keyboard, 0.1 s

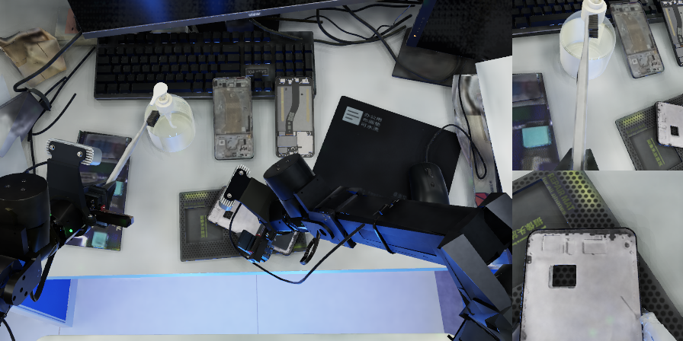R 2 848 276, -53 82 23, 41 1 91, 74. L -215 716 280, 33 61 71, 94 -17 -29, 7. Camera 866, 1 92 39, 100 -1 0

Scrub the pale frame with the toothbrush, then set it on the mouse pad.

R> a1 r10 i1 q2 j3 x41 L> a3 f4 s6 i3 e3 j2 x7
